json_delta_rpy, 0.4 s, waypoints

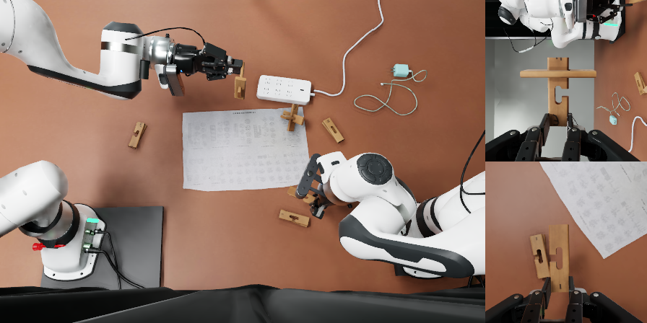R 58 -196 110, 3 14 -99, 90 -44 -3, 27. L 377 28 314, -17 -99 0, -1 0 -100, 27. Camera -165 29 1102, 33 -1 -94, -1 -100 1

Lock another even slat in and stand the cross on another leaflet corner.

{"right": {"position": {"x": 126.2, "y": 70.6, "z": 49.5}, "rotation": {"roll": 9.0, "pitch": -4.5, "yaw": 9.1}, "grip": 0.00}, "left": {"grip": 0.00}}
